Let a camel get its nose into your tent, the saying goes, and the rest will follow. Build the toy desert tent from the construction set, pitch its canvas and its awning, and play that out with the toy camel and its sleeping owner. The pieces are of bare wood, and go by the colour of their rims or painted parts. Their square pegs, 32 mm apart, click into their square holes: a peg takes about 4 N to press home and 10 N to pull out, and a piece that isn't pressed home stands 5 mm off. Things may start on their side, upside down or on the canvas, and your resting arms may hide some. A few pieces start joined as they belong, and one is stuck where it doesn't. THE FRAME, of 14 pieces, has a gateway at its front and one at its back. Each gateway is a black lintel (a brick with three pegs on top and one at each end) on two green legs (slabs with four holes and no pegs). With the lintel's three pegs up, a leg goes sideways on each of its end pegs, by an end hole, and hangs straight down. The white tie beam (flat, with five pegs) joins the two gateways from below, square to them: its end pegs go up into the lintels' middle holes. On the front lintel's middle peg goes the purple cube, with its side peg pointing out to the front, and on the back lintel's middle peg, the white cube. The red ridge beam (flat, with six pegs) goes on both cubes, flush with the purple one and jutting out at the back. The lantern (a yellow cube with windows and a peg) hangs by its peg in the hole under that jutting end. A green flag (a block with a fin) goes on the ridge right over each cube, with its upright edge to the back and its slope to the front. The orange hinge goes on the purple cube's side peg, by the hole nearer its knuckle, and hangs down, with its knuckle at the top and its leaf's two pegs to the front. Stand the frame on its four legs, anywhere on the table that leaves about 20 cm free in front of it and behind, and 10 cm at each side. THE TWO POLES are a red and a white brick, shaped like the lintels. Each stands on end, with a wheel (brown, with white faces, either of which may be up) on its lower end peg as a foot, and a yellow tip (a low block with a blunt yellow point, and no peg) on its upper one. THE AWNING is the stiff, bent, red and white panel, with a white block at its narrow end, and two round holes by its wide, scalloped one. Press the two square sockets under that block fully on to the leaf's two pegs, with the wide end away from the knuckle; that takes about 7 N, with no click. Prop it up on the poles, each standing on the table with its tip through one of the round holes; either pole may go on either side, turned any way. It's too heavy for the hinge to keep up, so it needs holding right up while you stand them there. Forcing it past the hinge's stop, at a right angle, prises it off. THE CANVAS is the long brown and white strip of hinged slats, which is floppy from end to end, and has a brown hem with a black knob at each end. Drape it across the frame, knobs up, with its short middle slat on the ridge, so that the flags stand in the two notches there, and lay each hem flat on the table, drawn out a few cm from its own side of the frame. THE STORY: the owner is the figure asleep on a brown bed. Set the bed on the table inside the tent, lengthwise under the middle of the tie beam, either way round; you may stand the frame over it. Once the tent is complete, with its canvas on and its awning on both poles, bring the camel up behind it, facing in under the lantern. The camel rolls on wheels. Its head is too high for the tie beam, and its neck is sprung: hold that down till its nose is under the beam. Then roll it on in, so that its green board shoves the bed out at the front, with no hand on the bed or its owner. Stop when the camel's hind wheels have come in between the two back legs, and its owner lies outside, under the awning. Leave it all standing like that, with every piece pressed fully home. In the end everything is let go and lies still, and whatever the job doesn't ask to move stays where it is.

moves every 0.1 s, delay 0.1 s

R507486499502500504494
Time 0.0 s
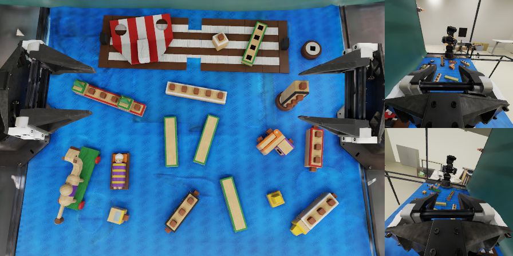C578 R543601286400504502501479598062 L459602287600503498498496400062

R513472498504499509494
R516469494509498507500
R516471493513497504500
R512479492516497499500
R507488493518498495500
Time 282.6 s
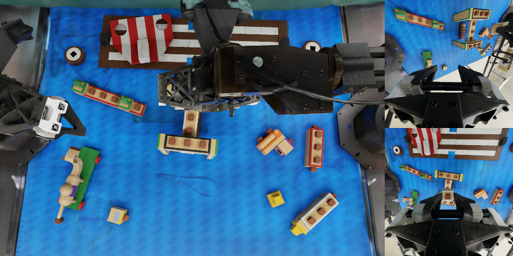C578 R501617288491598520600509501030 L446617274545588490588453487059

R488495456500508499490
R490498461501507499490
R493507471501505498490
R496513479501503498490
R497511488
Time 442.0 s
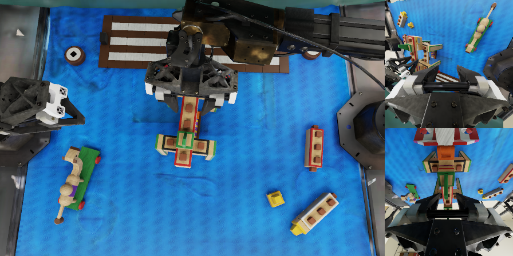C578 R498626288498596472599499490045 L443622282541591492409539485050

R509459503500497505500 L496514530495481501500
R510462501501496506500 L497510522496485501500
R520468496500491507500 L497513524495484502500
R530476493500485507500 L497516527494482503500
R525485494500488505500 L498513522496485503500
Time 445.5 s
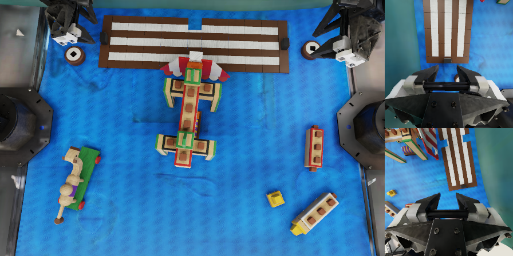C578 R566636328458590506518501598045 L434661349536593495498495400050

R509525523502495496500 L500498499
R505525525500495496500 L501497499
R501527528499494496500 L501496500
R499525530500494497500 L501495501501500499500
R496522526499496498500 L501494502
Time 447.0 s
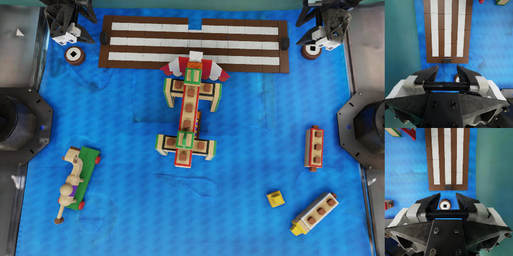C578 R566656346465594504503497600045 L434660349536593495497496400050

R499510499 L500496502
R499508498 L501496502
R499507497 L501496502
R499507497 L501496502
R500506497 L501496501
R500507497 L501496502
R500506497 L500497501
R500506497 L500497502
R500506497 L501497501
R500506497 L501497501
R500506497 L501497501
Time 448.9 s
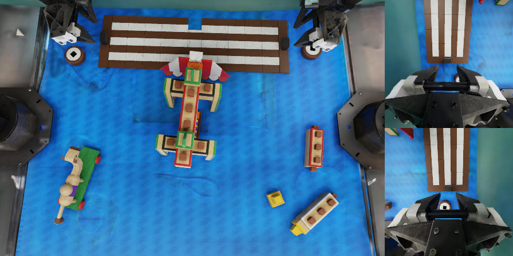C578 R566658346465594503504499600045 L434660349536593495497496400050

L501497501
L500498501
L500498501
L501498501
L501498501
L501498501
hold
L501498501
R496509500 L504507501
R494515500 L506513501
R493515499 L507517500
R493513499 L506517497
R494512499499499500500 L505516497
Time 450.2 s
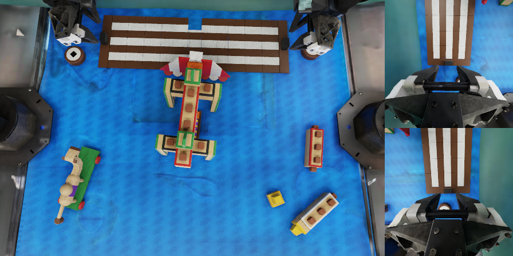C578 R564663346465594502504499600045 L437663349537593497498498400050

R495510499 L504515497
R496508499 L503514497
R496505499 L501511497
R496505499 L501510497
R496506500 L501511496
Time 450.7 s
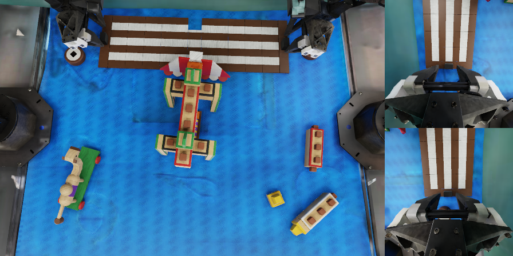C578 R563667346465594501504500600045 L438666350537593497498498400050

R496508499 L502512496
R497504499 L501510496
R499502499 L500507497
L499505497
L499505497
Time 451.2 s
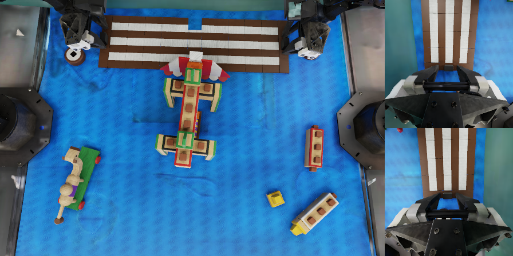C578 R562668346465594501503500600045 L439669349537593497498498400050

L499505497
L499505497
L499504497
L499504497
L499503497
L499503497
L499503498
L499503497
L499503497
L499503497
L499503498
L499503498
L500502499
L500502498
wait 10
R500500500501500500460 L500500501500500499460
R500500500500500500460 L500500500500500499460
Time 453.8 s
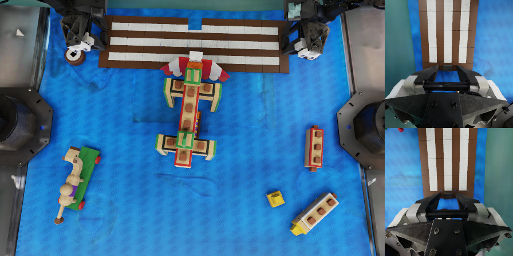C578 R562669346465594501503500600032 L439669349537593496497497400037

R499499500500500500468 L499500500500500500464
R500500499500500500475 L499499501501500500476
R499499500500500500475 L499499501500500500476
R499499500500500500475 L499500501500500500476
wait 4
R496489504502500501490 L502490504502500499490
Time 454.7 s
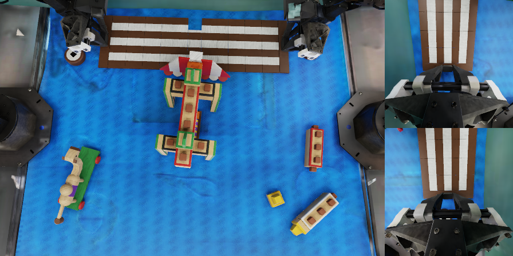C578 R562669346466594502503500600025 L439669348537593496497497400026

R494480509503500501490 L506479508503500498490
R492471511503500501490 L508469510503500499490
R490465512 L510461513503500499490
R491457511 L509453511
R493451510 L507447510
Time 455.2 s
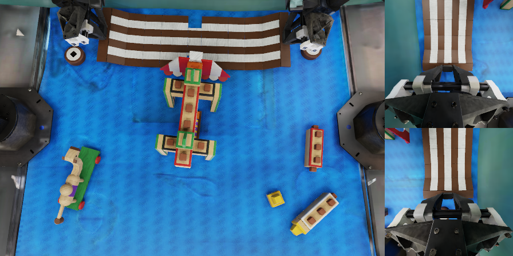C578 R560658348466594502503499600025 L441660350537593496497497400025

R496442507 L504438507
R498436505 L502432505
R499433504 L501429503
R499432504 L500428502
R500432503 L500427502
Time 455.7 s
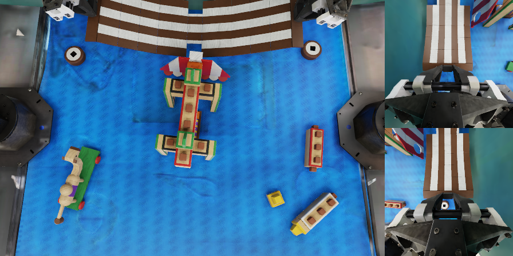C578 R559632348466594502503499600025 L442634351537593496497497400025

R500431503 L499428501
R499431500 L499428498
R499431497 L498427496
R499442490502500502490 L499437489503500499490
R498451484 L498448485503500499490
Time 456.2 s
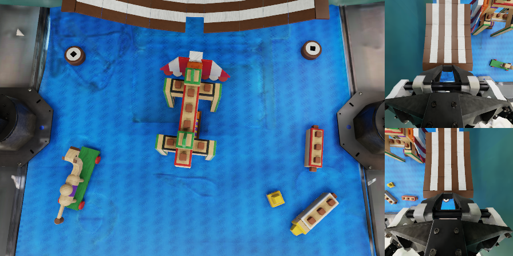C578 R560605346466594503504499600025 L441607349537593496496497400026

R497463476501501501490 L499460478
R497471471 L498467474
R497480466 L498475469502501498490
R497486463501501501490 L497481467
R498494472 L497488475
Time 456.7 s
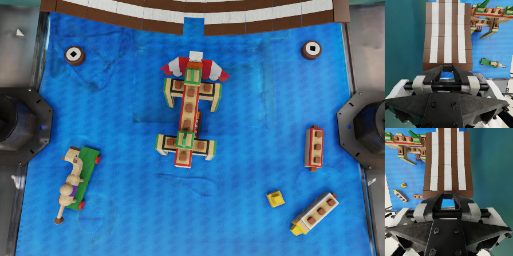C578 R559594334465594504505498600025 L441596339537593496495498400026

R498498471499501500490 L497493473500501500490
R498499467 L497495470
R497499469 L497495472
R497500468499501500490 L497496471
R498501465 L497497469501501500490
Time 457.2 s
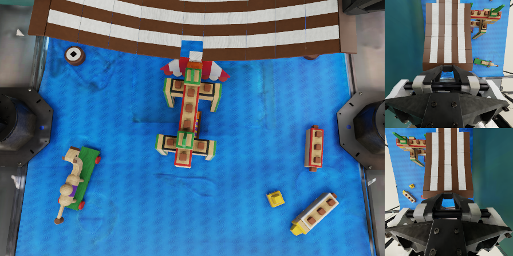C578 R559592318464593504507498600025 L440594325538593495493498400026

R497501468 L497497472
R496502467499502500490 L497498472501501500490
R495502465 L496498470
R496502469 L497498473
R496502469 L498498473500501499490
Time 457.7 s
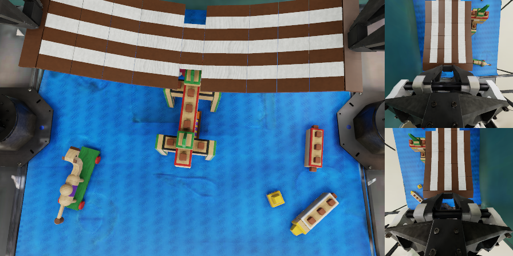C578 R558591302463593504508498600025 L439593311538592494492497400026

R495503466499502499490 L498499472
R495503474 L498499478
R495503476 L499499480501501500490
R495503477 L499499481
R495503480 L500499484
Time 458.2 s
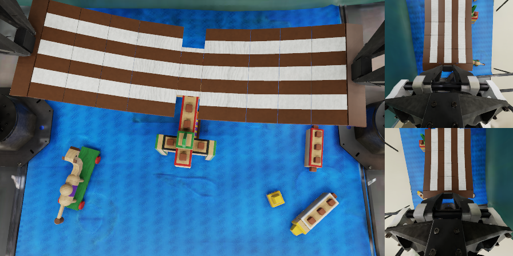C578 R558591289463593504509499600025 L438592300538592493490497401026

R495504483499502498490 L501501487
R494505484 L502502489501501501490
R494505487 L502501491
R494505491500501497490 L502501494
R493506493500501497490 L502502496
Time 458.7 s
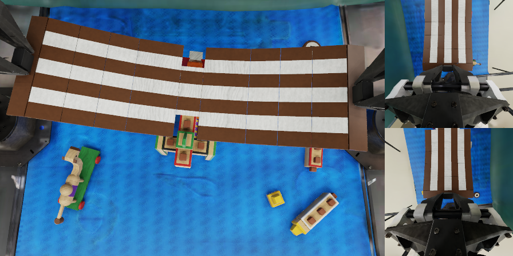C578 R558591283464593504510500599025 L438593294537593493490497401026

R494508495 L502504498
R494509498 L502507500
R495512499 L502508501
R496512500 L502508501
R496512500 L502508501
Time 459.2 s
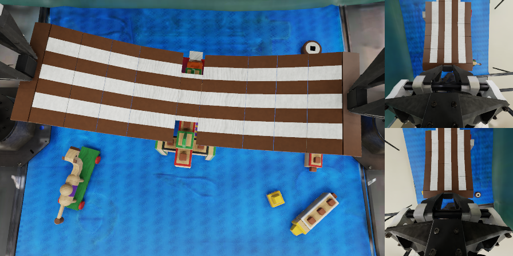C578 R557594282465594504511500599025 L438596293537593493489497401026

R496511500 L502508501
R496508500 L502504502
R497505500 L502502502
R497503500 L501500501
R496503500
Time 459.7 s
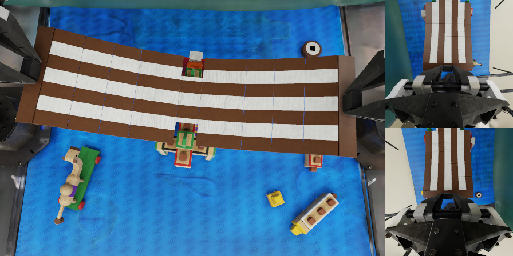C578 R557596282465594504511500599025 L438598293537593493489497401026

R496503500 L502500502
R496503500 L502500502
R496503500 L502500502
R496503500 L502500502
R496503500 L502500502
R496503500 L502500502
R496503500 L502500502
R496503500 L502500502
R496503500 L502500502
R497503500
R496503500
R497503500
R497503500
R497503500
R497503499
R497502500
R497503500
R497503500
R497503500
R497503500
R497503499
R497503500
R498502500
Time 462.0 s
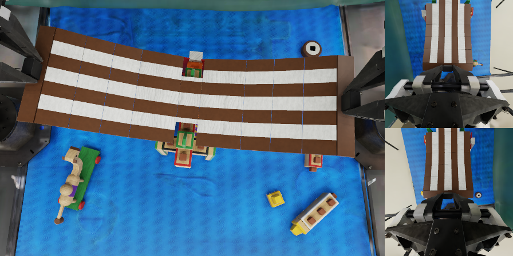C578 R556596282466594504511499599025 L438598293537593494489497401026

R498502499
R498502499
R498509500 L500506500
R498517500 L500514499
R498522500 L499522500
R499523500 L498526500
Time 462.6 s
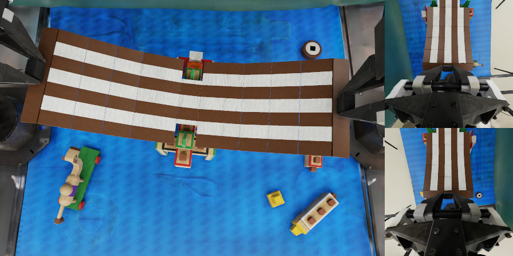C578 R556601282466594504511499599025 L439601293538592494489498401026

R499523500 L498527500
R500523500 L498527500
R499525499 L498529499
R499527500 L498531499
R500533499 L497537500
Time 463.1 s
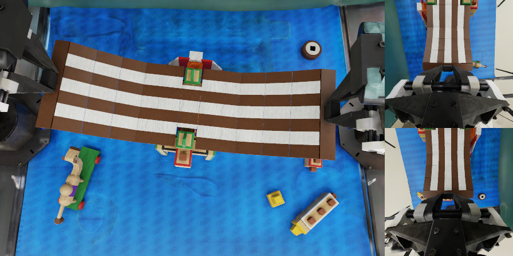C578 R556611282466594504511499599025 L439611293538592494489498401026

R502538499 L495542500
R502529499 L495532500
R499530500500501499490 L498533500499500502490
R497535500 L500539500498500503490
R497533500500500498490 L500537500499500503490
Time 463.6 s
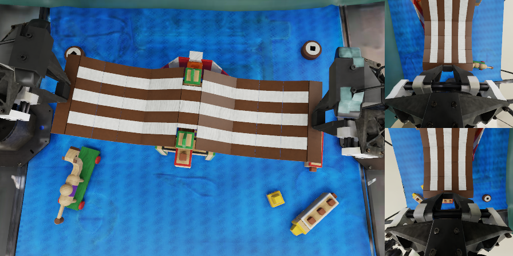C578 R556626282467594504511499599025 L439625294537593494489498401026

R495535501 L502539499
R492539501 L504542497
R492534501 L504537498
R490534502 L507537497
R487536502 L510539497
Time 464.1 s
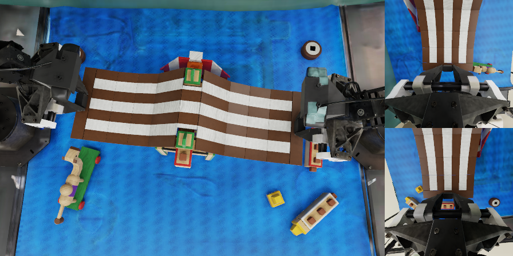C578 R554639282468595504511499599025 L442639294536593494488498401026

R488531502 L509535497
R485531503 L511535496
R481533504 L514537495
R483529503 L513531496
R479527503 L516529497
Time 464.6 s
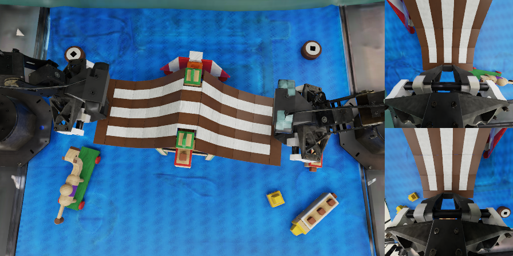C578 R546654282468595504511499599025 L450654293536593494488498401026

R473527504500500501490 L522529496
R475519503 L518522497499499500490
R474514504 L520516497
R475513504 L520515497
R478511504 L518513497
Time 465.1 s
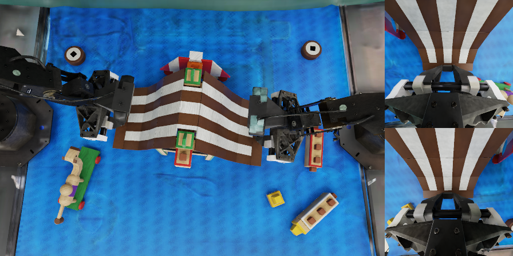C578 R538664283469595504512500599025 L458664291535594493488497401026

R479507504 L516509497
R481505504 L514507497
R482504504 L513505497
R487502503 L509503498
R488500503 L507501499499499498490
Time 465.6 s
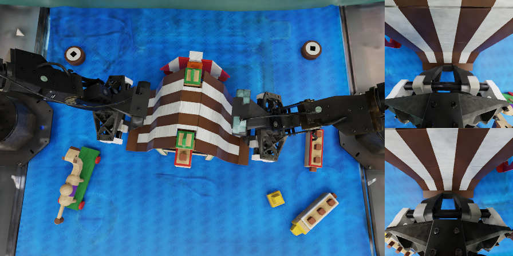C578 R532668284469595504512500599025 L463668291535594494488498401026

R488499503 L507501499
R487500504501499503490 L508501498
R490499503 L506500498
R489499503 L506500499
R489500503 L506500499
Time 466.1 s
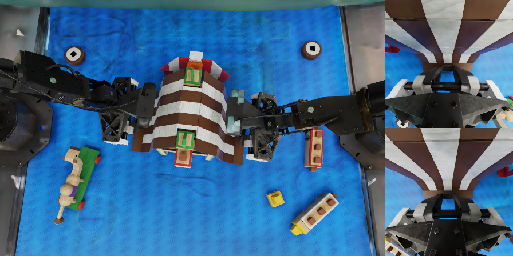C578 R529669284467594504512500599025 L466670290536593493488497401026

R491500503 L505500499
R494500502
R496500502
R497500502 L498500500
R498500502
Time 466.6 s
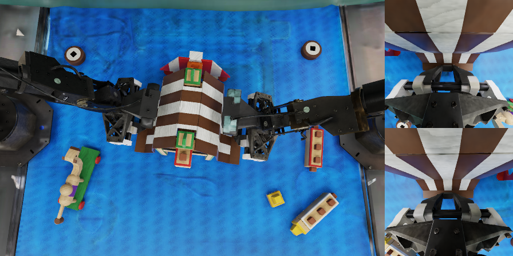C578 R527669284466594504512500599025 L468670290536593493488497401026

R498500502
R498500502
R498500502 L498500499
R498500502 L498500499
R498499502 L497500499
R498500501 L497500499
R498500501
R499500502
hold
hold
L498500500
R499499502
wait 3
R500500501500500500523 L499500500500500500524
R500500501500500500523 L500500500500500500524
R500500501500501500519 L499500500500500500519
hold
R499498500
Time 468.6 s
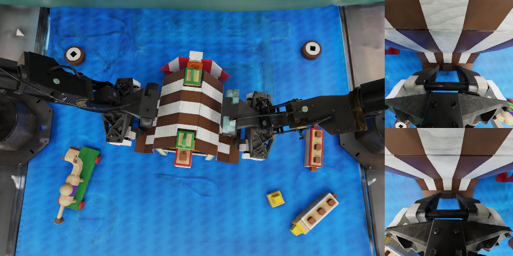C578 R527669285466594505510498600047 L467670290536593493489497401048

hold
R499498499
R500483499 L499485501500501499500
R501468499499502503500 L498471501501501498500
R503461497498504503509 L495461502
R506463495497507502509 L492456503
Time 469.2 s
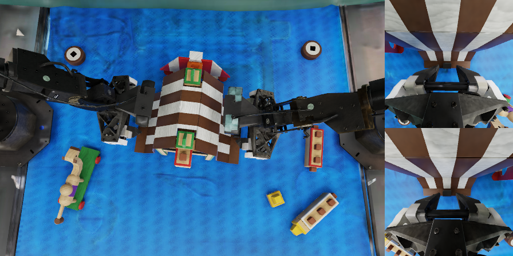C578 R529663285467594505511498599051 L465663290537593493489497401048

R509475494496510500505 L491455503501500497500
R509484492495513499500 L490456503501500497500
R509490490495512499500 L491460503501500497500
R510492490495513498500 L490460504502499497500
R510493491496513498500 L489459504502499497500
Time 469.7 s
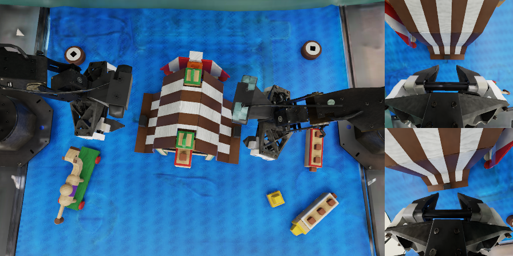C578 R533657284471596505529503596056 L459645290539592494489498401048

R511494491496513498500 L489459504502500497500
R512494491497513498500 L490458504503500496500
R513495491497513498500 L489458504503499497500
R514496491497513497500 L489459504503499497500
R516497491497514497500 L489459503503499498500
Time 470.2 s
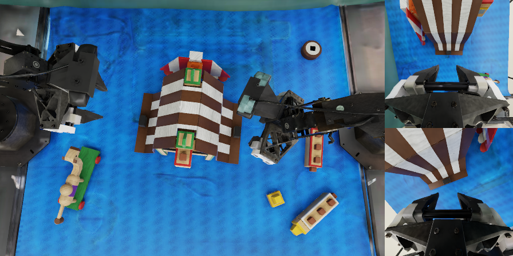C578 R538656281476597506549506587056 L451629291542590497490502401048

R517498491498515496500 L488458503503499498500
R515497492498512497500 L490463502502499498500
R518497492499514496500 L492470502502499498500
R521498491499518496500 L493475502
R522497489500520496500 L496491501
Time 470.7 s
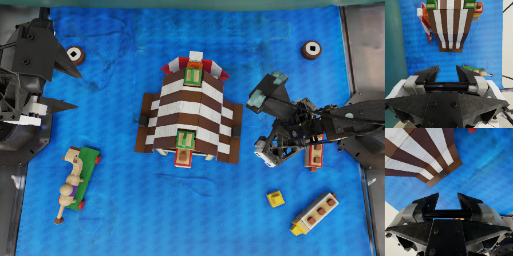C578 R544655279484598509570505572056 L445616292544590500492504400048

R524498489500520496500 L500506501501500500500
R524497490501520496500 L502509501
R524498491503520496500 L503507500
R525498491504520496500 L503503500
R525497491505519497500 L503503500
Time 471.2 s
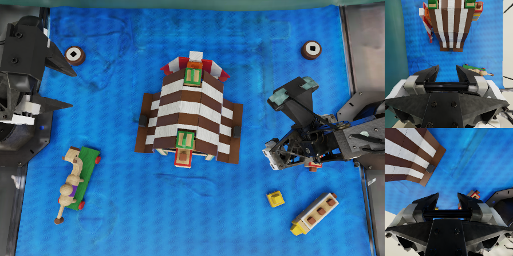C578 R553654275493599514589500545056 L444616292546589501492505400048

R525497492506519497500 L503503500
R526498492507519497500 L503503500
R526498492508519498500 L503502499
R526498492509518499500 L503502500
R526499494511516499500 L503502500
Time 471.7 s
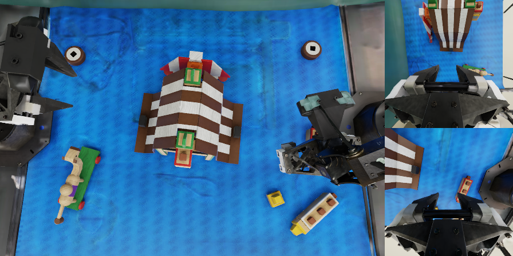C578 R562652271501597524599495515056 L444617292546589501492505400048

R526502495513515498500 L503502500
R526502495514515499500 L504502500
R525500495514514501500 L505502500
R518499497510508501500 L505502500
R514503499509506501500 L505502500500501502500
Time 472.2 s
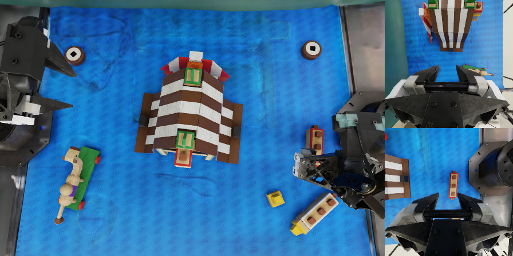C578 R571652268507592539600496492056 L444617292546589501492505400048

R513506501509506502500 L506502500
R512506501508504502500 L506502501
R509507503505502500500 L505501500
R507508505504501499500 L505500500
R506509506503501499500 L505500500
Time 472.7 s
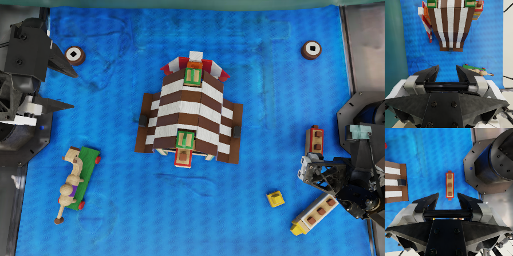C578 R573654267507589544599499487056 L444617292545589501492505400048

R506510506 L505501500
R505510505 L505500500
R505507505 L505500501
R505504505 L505500500
R505502505 L505500501
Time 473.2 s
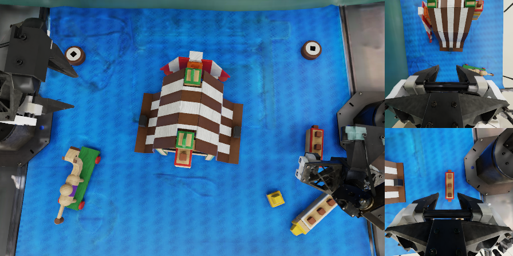C578 R573657267507589545599499487056 L444617292545589501492505400048

R505501505 L505500501
R505501504 L505500501
R505501504 L505500500
R505501505 L505500500
R505501505 L505500500
R505501504 L505500500
R505501504 L505500500
R505501504 L505500501
R505501505 L505500501
R505501504 L505500500
R504501503 L505500500
R504501503 L505500500
